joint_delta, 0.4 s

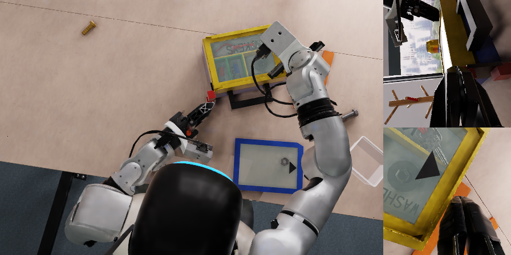R joints -85 -35 65 39 28 45 37, 427 -95 70, 47 20 -86, 82 -46 33, 0. L joints 8 20 -24 -28 80 -3 -10, 261 31 76, 85 -50 -16, -14 7 -99, 0. Camera 56 7 920, 17 6 -98, 30 -95 0

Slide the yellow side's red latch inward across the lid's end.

L467508515532475493500500
